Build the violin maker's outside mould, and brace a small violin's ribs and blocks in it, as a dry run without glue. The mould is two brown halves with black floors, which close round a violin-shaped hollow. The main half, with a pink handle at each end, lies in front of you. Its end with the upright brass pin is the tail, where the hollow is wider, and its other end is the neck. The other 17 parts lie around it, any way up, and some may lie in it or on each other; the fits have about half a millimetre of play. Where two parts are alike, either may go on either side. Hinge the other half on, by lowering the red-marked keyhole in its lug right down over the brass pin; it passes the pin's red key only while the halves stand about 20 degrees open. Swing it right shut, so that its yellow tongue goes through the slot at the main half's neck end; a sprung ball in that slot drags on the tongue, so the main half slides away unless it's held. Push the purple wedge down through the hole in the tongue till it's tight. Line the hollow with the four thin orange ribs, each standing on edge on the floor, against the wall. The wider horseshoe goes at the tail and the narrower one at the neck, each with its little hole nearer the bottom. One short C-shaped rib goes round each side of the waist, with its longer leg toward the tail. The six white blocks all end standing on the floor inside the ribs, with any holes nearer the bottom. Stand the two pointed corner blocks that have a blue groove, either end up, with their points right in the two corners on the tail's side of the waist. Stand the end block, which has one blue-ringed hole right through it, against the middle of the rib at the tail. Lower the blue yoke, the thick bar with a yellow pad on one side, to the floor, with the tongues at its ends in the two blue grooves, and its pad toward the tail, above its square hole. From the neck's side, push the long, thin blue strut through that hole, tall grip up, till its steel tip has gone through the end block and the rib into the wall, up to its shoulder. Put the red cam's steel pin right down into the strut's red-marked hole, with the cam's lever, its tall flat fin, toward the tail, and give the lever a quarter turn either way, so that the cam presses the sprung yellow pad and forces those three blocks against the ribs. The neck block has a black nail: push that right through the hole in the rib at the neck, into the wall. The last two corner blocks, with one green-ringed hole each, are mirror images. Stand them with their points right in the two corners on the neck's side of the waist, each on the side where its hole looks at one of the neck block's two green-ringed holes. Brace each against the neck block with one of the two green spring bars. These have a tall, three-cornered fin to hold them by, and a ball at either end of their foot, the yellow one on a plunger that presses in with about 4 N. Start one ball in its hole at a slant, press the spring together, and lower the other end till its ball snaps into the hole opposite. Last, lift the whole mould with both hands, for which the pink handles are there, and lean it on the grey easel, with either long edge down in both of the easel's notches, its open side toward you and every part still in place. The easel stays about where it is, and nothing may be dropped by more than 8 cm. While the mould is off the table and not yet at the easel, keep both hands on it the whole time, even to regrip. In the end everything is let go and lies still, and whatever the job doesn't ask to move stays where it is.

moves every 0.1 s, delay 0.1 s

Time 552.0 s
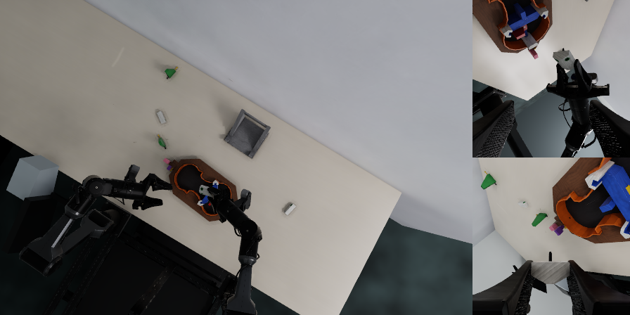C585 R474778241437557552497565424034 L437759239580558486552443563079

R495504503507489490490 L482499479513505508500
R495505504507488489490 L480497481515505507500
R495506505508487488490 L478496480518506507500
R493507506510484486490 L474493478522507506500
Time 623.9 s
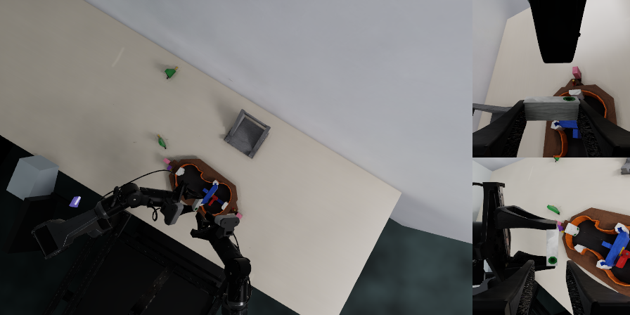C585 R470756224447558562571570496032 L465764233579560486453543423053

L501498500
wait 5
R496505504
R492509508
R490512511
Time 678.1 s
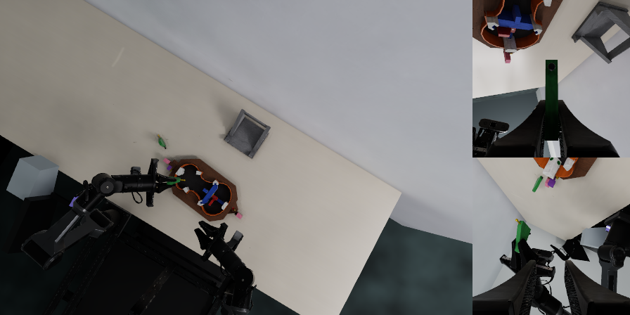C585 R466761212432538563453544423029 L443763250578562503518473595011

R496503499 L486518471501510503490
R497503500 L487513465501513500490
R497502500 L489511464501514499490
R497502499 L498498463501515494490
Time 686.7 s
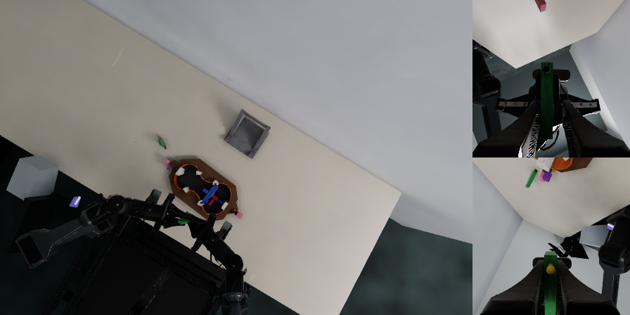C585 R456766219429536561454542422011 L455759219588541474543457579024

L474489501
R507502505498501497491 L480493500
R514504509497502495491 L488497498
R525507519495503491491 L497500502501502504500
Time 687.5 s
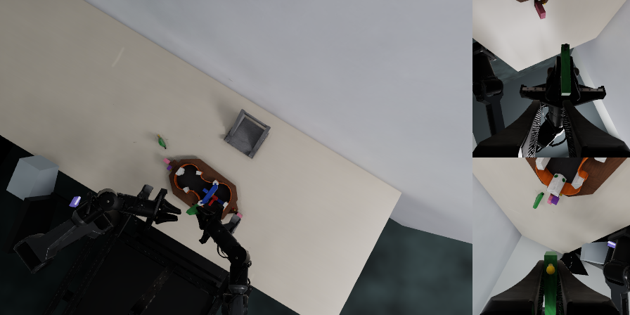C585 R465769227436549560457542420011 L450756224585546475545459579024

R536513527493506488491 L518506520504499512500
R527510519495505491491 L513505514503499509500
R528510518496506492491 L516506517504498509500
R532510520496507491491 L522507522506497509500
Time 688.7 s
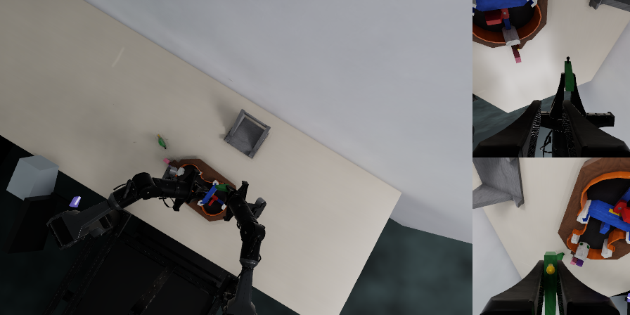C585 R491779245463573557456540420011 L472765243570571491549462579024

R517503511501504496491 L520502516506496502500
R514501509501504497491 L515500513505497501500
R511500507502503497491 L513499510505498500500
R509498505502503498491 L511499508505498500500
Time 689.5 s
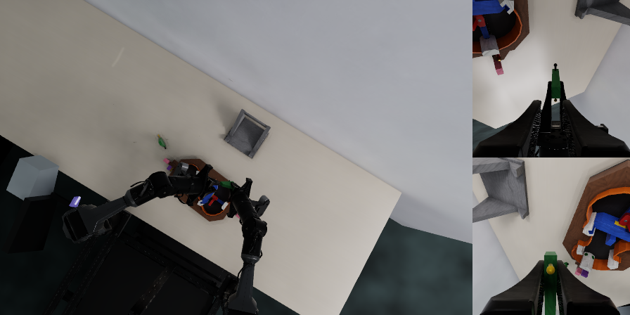C585 R495780247468576557455541420011 L481768248567574499546460579024

R506498504502502499491 L507497506504499499500
R506498504502502499491 L505496505503499499500
R506498504502502499491 L503495504503499499500
R506498504502502499491 L502495504503500499500
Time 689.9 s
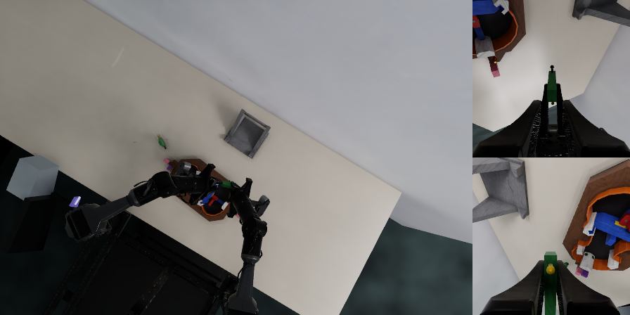C585 R495780247468576557455541420011 L482769249567574500546459579024

R506498504502502499491 L502495504
R505498504 L502495504
R504498503 L502495503
R502499501 L501495503
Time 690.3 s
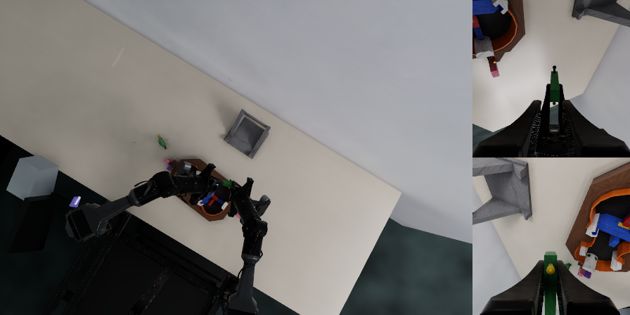C585 R496780248469575558454542422011 L482769249567575500546459579024

L501494503
L501495503
L501495503
L501495503
L501495503
L501495503
L501495503
L501495502
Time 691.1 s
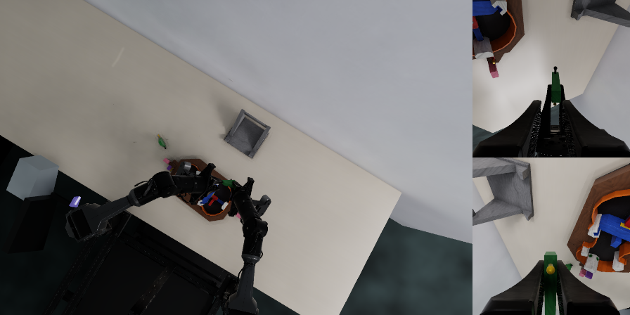C585 R496780248469575559454542422011 L482769249567574501546458578024

L501496501
L501497501
L500498500
hold
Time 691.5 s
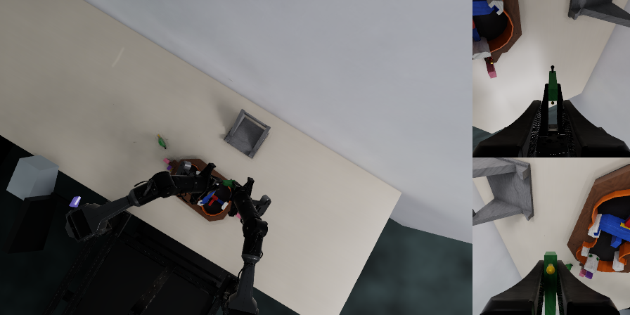C585 R496780248469575559454542422011 L483768250567574501546457578024

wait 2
L505504500
L510509500
L514513500
L514515501
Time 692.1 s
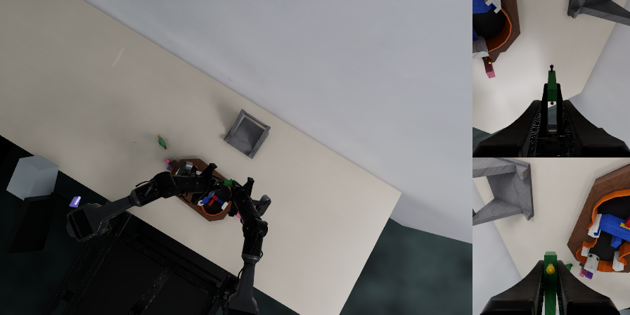C585 R496780248469575559454542422011 L484769250567574502546457578024

L510510501
L508508501
L508507501
L508507501
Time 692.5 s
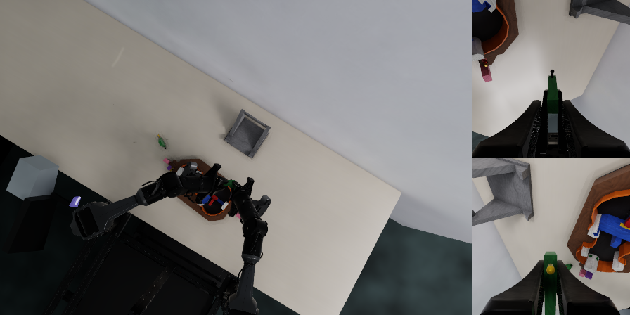C585 R496780248469575559454542422011 L487773250567574502546457578024

L508507501
L507507501
L507506500
L506505500
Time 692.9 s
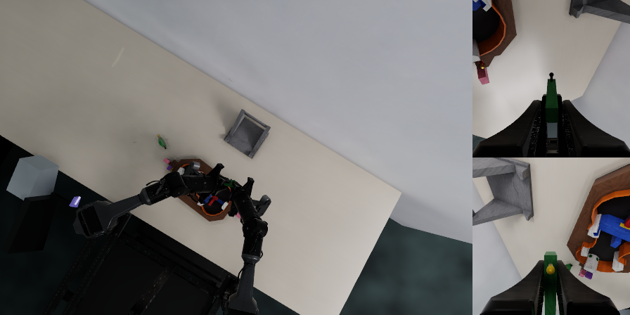C585 R496780248469575559454542422011 L490775250567574502546457578024

L506505500
L505503500
L503502500
L502500500
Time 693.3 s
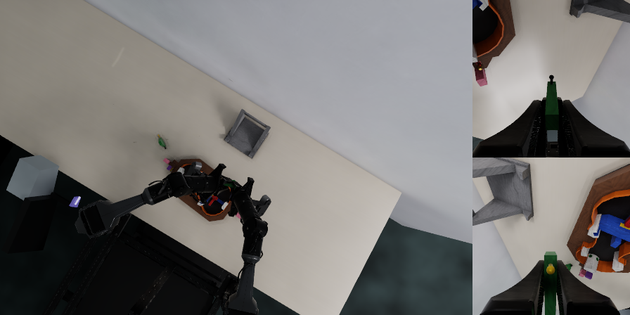C585 R496780248469575559454542422011 L491777250567574502546457578024

hold
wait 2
L501501500499500500476
L501501500499500500476
L500501500499500500489
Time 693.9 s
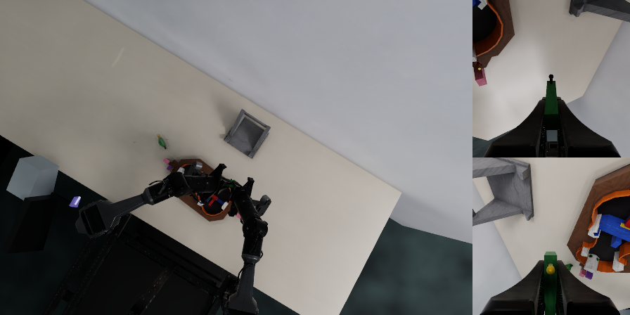C585 R496780248469575559454542422011 L491777250567574502546457578011

L500501500499500500491
L500501500499500500491
L500501500499500500491
hold
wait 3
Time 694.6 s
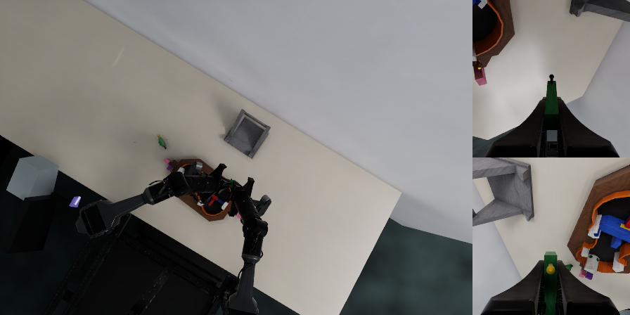C585 R496780248470575559454542422011 L491777250567574502546457578011

R499499500500499500515
R499499500500499500515
R499499500500500500512
hold
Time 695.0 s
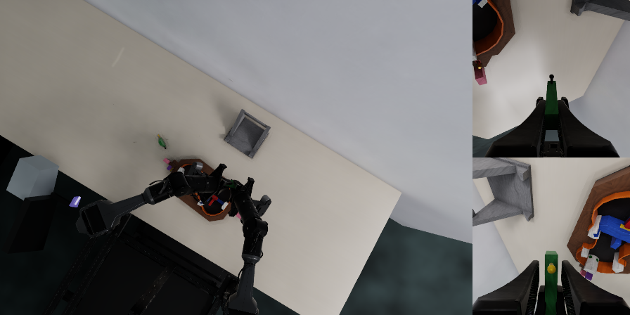C585 R496780248470575559454543422023 L492777250567574501546457578011

hold
hold
hold
R500496498
R501493496
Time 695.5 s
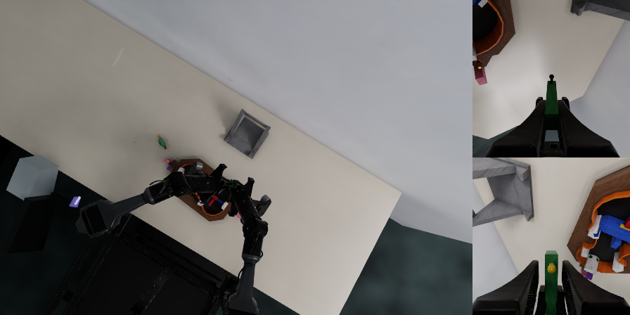C585 R496780248470575559454542422024 L492777250567574501546457578011

R503489492
R506486489
R509483486
R510481484
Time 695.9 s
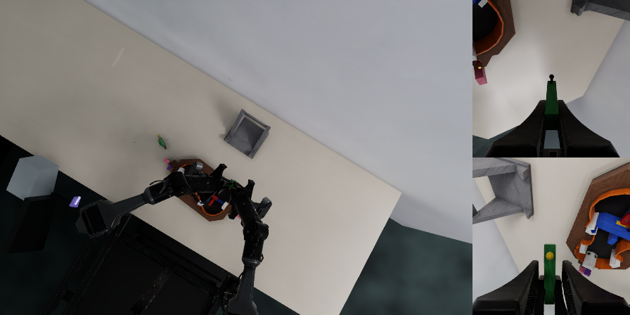C585 R497777246469575559454542422024 L492777250567574501546457578011

R509480483502497497500 L494493503504504500490
R509481482503494495500 L489487506507507501490
R508483480505489490500 L485482509511512502490
R507486478506486487500 L483478511513516502490
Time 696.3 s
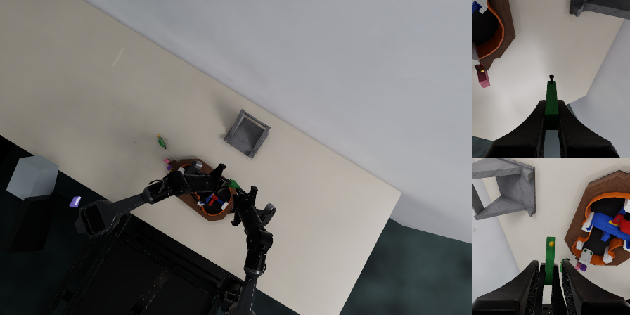C585 R499770240470574560458546421024 L490776250566575500550455574011

R505490477507484484500 L482478512515519502490
R504493477507483483500 L482480511516520502490
R503495478507483483500 L482482509516520502490
R503496479507483483500 L483483508515520502490
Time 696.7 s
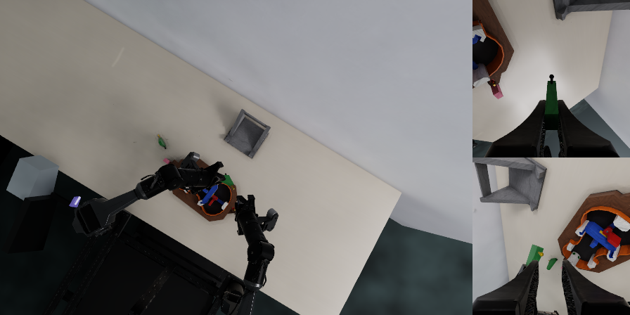C585 R501766233471574561480558421024 L485771255564577499564447555011

R502497480507483483500 L483484507515520501490
R502498480506483483500 L483485507515520501490
R502499480506484483500 L483486507514520501490
R502499480506484483500 L483487506514520500490
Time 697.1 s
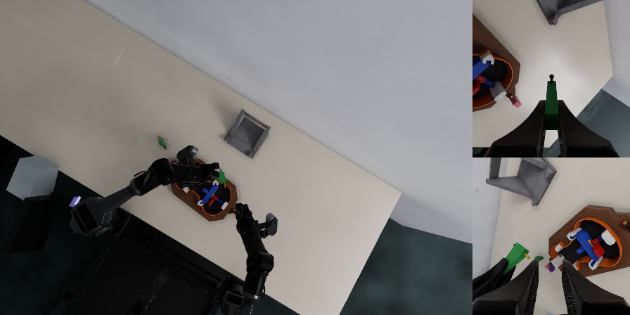C585 R501764227473573562506566425024 L480767258562579497575442531011

R502500481506484483500 L483488505514521500490
R501500481506483483500 L483490505514521499490
R501501481506483482500 L483492504514521499490
R500502481506483482500 L484493504513521499490
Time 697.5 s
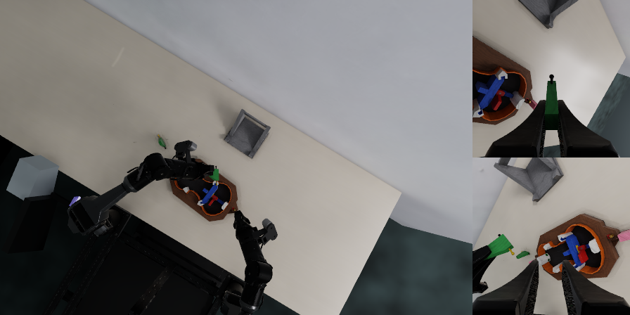C585 R502763221475573563531568433024 L474765261560580495580440504011

R501503482506483482500 L484497503513521499490
R501503482506484482500 L483500502512521500490
R500504483506484482500 L483502501512521499490
R500504483506484482500 L483504501512521499490
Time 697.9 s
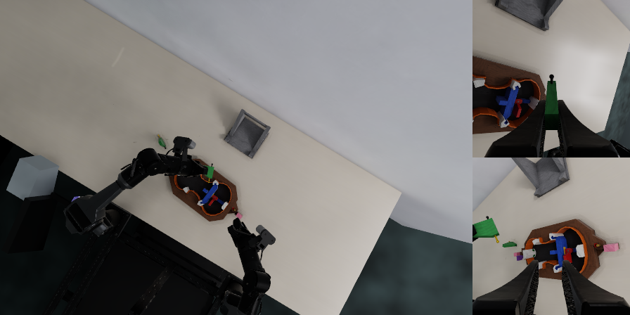C585 R501763215477573564555564447024 L470764263560580493577440476011

R501504484506484482500 L484506501512521498490
R501504484506484482500 L485507500512521498490
R500505484505484482500 L486509500512522497490
R500506484505484482500 L486510500511522497490
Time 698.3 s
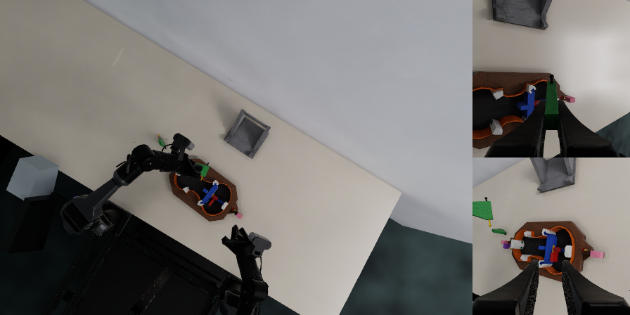C585 R501763210479572566574556463024 L465766264559580490567444451011

R500508485505484482500 L486512500511522497490
R500508485505484482500 L486513500511521497490
R500510485505484482500 L486515499511521496490
R500511486505484482500 L487516499511522496490
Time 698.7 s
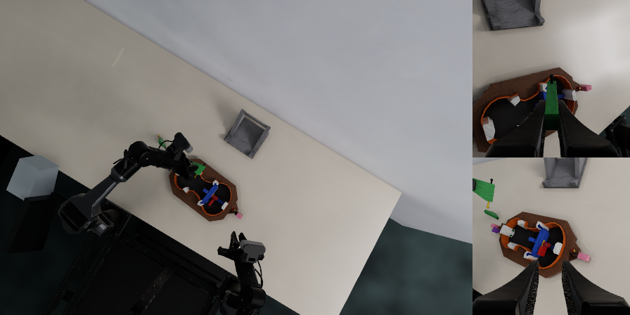C585 R500765205481572566589542481024 L461770265558580486551450430011

R500509491503490487500 L487518499510522495490
R501505497502495493500 L488519500510521494490
R502501501502499497500 L488522499510521494490
R502500502 L488523499510521494490
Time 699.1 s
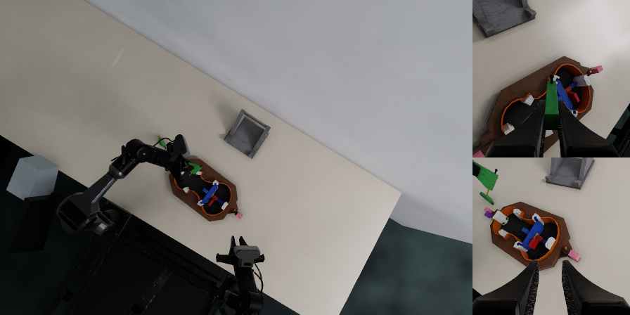C585 R500767202482573567595531492024 L456776265558579480529457414011

R501500502 L489525501510520493490
R501500502 L489526501510520493490
R501500502 L489528501510519492490
L489530500510519492490
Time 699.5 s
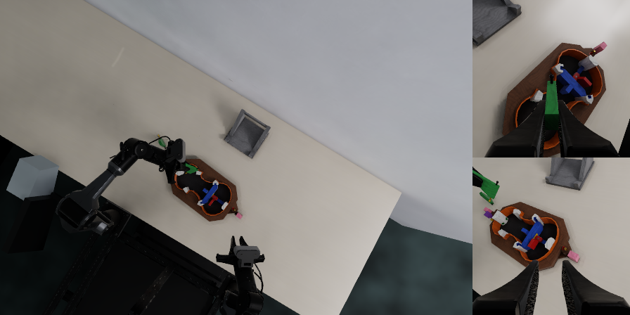C585 R500767202483572567595530492024 L452783265558578475504467406011

L489529500509518492490
R501501502 L490527499508515493490
L492523499506512494490
L495516499503507496490
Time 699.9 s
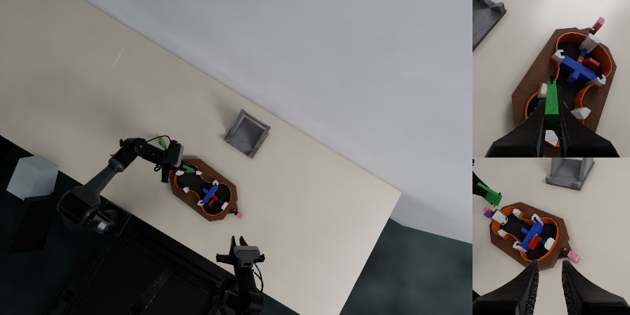C585 R500767202483572567595529493024 L449791265559576472482478404011

L496513499502505497490
L497512498501503497490
L497513498501503497490
L497513498500503498490
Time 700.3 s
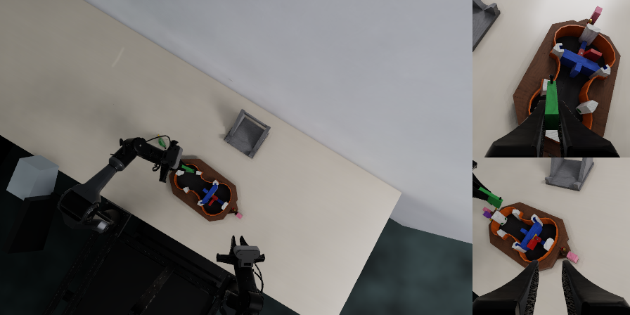C585 R501767202483572567595529493024 L447794265560575471474483405011

L497513498500502498490
L496513498500502498490
L497511498
L498508499
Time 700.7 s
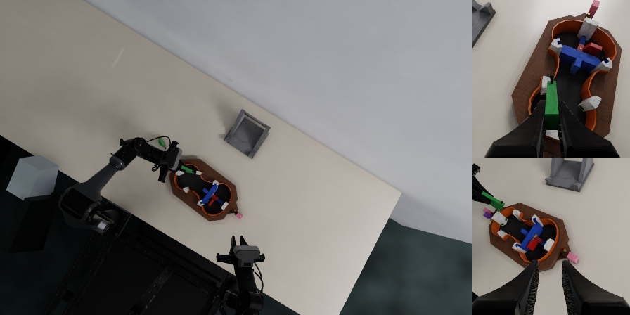C585 R500767202483572567595529493024 L446797264560574470470486406011

L499506499
L499505499
L499505498
L499504498
